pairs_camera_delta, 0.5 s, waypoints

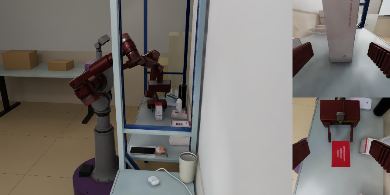R 95 -12 1967, 0 60 80, 100 -3 3, 92. L 96 104 2073, 5 43 -90, -100 1 -5, 85. Camera 854, 0 -94 -34

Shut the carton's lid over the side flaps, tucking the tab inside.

done
